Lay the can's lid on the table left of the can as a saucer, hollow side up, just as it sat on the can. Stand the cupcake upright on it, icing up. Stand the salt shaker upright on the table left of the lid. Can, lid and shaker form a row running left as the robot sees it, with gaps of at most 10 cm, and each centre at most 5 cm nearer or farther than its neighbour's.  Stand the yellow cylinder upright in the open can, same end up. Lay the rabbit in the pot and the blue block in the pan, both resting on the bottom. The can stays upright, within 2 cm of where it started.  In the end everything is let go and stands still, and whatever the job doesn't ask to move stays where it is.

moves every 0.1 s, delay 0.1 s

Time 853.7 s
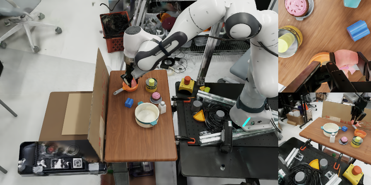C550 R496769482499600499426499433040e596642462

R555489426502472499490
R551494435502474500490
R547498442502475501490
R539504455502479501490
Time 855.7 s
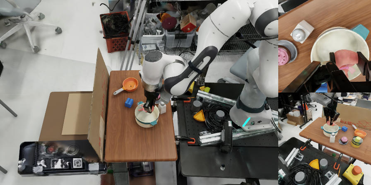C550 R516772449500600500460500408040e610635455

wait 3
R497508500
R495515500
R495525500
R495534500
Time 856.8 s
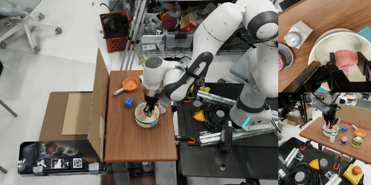C550 R516782449500600500460500408040e604638454

R496525499
R495516498
R495509498
R495505498
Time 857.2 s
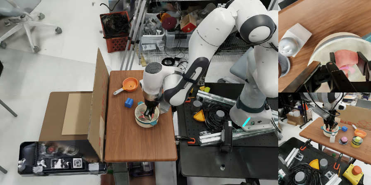C550 R517789450500600500460500408040e599640454

R495504498500500500522
R496504498500500500522
R496504498500500500522
R496504499500501499516
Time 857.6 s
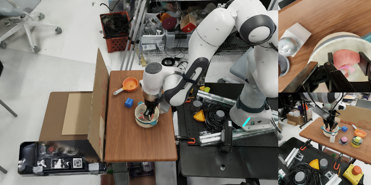C550 R516789449500600500460500408054e599641454

R497497499500501499507
R498489500
R500478500
R503469500
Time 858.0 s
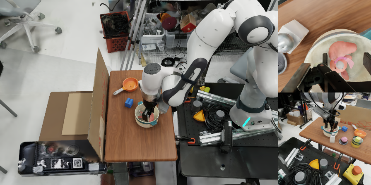C550 R514788449499600500460500408061e598641454

R502468503
R501469506
R489476519
R477483531
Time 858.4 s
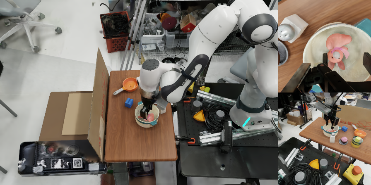C550 R511782450498600500460500408061e600640454

R462489546
R450495554
R447502554
R448508548499500497500
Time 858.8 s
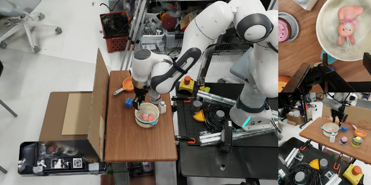C550 R499778464498600502459501409061e596643457

R457515536498500497500
R465518527498500497500
R477517516498500497500
R486515508498500498500
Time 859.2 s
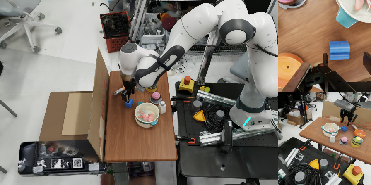C550 R487782475498600502459501409061e586649460

R494508502498500498500
R499502500498500498500
R500498499
R502496499
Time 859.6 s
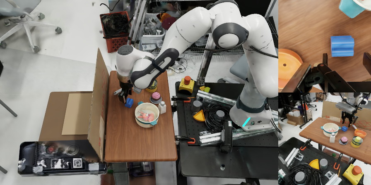C550 R485785476499600502460501409061e583652461

R502496499
R503496499498501498500
R503497499
R503497500
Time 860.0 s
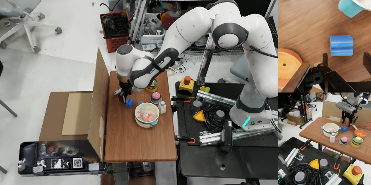C550 R485785476500600501459501409061e583652461

R502498500
R502499500
R501499499
R501499498
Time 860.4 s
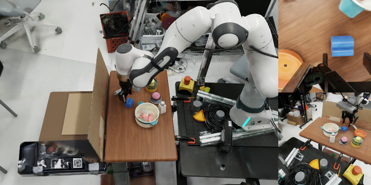C550 R486785476500600501459501409061e583652461

R501499498
R501499498
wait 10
R505502499500499500500
R508504499500498500500
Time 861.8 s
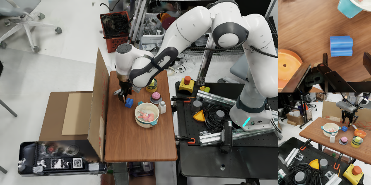C550 R486784475500600500459500409061e583652461

R507513499
R503521500
R500523501
R496524502500498502500
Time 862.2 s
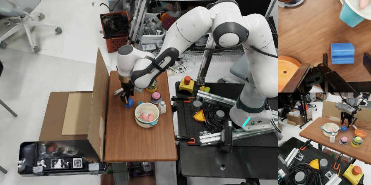C550 R489787475502600500459501409061e583652461

R494520502500498503500
R493515502500498503500
R492511502500498503500
R492508502
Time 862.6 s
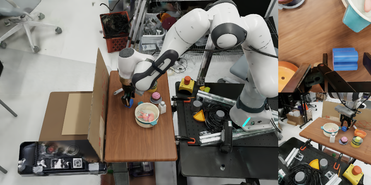C550 R490790475502600500460501408061e582653462

R492507502501499503492
R493507502501499502492
R495507501501499502490
R497506501500499501495
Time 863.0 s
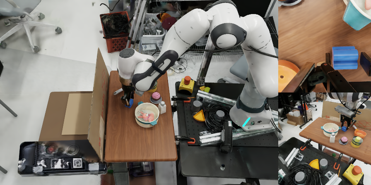C550 R489791475501600500461500408053e581654462

R498504501500499501460
R499501500500500500460
R499499500500500500460
R500498500500500500460
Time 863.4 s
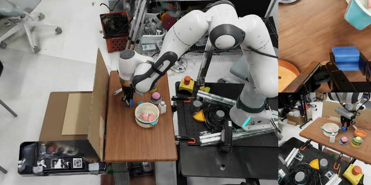C550 R488793475500600500461500408040e581655462

R500492500500500500460
R500485500500500500460
R500470507
R502456513
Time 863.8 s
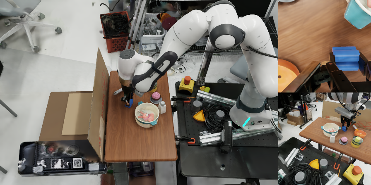C550 R488792475499600500461500408040e581654462

R507456536
R511461556
R514475567
R514488568
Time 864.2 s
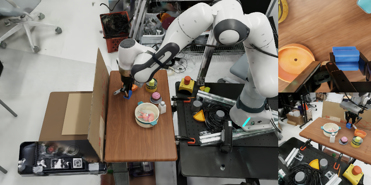C550 R487781488498600501461500408040e585651465

R512497556500500497490
R509502544499500497490
R504505527
R502507516
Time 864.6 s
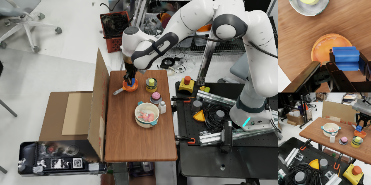C550 R491781505498600501461500408040e586651470

R500505507
R500502503
hold
hold
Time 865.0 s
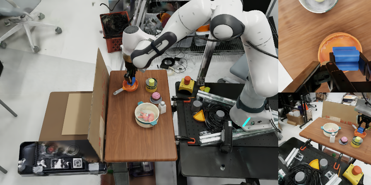C550 R491782506498600500461500408040e585652472

hold
hold
hold
hold
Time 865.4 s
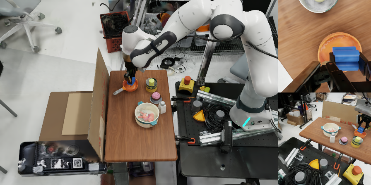C550 R491782506499600500461500408040e585652472

hold
hold
hold
hold
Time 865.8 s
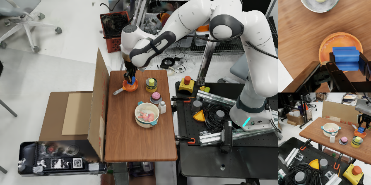C550 R491782507500600500461500408040e584653472

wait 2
R496509502
R492519505501502500490
R493528505
R494533504
R494526503
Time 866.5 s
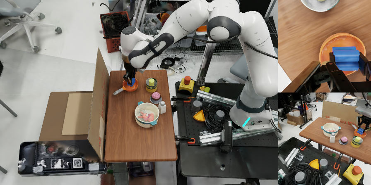C550 R491787507502600499461500408040e582655472

R493516503
R493506502
R493500502501501503490
R495500501501501503514
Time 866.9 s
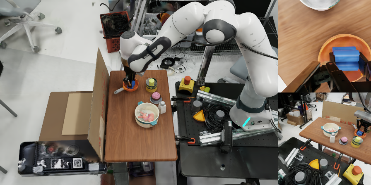C550 R490791508502600500461500408040e580658473

R497501501501501502510
R498502501501501502510
R500502500500501501505
R501493499
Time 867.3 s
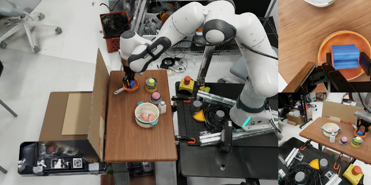C550 R489791508500600500460500408050e580658473

R502483499
R507462497
R513443495
R522435492500501499538
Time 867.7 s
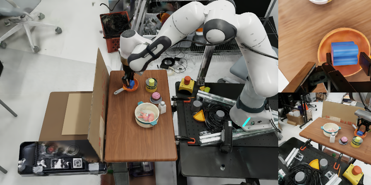C550 R487786508498600500460500408050e582655472

R531436490500501498538
R533450489500501497535
R532464490500500497526
R526480493501500497518
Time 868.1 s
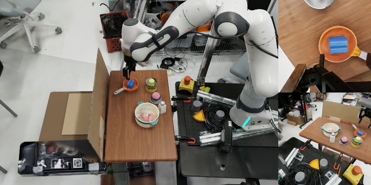C550 R491771506497600499460498408079e589648471

R521490495501500497509
R518494497501500496500
R515495498501500496500
R513495499502500497500
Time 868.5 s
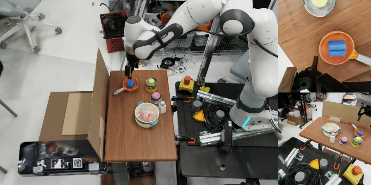C550 R493770506497600499460498408088e592646470

R512494499502500497500
R511494498
R508494498
R505496499
